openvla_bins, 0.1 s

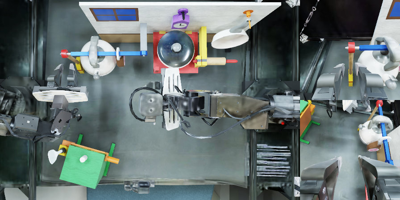R -11 -14 612, -68 -11 73, -2 -99 -17, 30. L -262 -105 688, -3 -86 51, 100 -1 4, 24. Camera 868, 2 -2 -100

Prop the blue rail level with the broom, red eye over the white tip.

128 130 128 128 128 128 120 128 128 128 128 128 128 98
